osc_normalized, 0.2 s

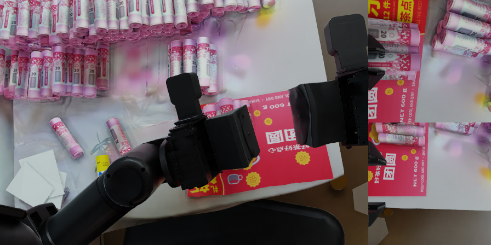R 328 -236 130, 22 24 -95, 19 -96 -20, 50. L 305 -60 67, 40 -11 -91, 20 -96 20, 24. Camera 141 -197 852, 22 28 -94, 6 -96 -27

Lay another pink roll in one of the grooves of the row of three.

[0.000, 0.000, 0.000, 0.000, 0.000, 0.000, 0.05, 0.001, 0.002, 0.010, 0.003, 0.006, -0.003, 0.34]
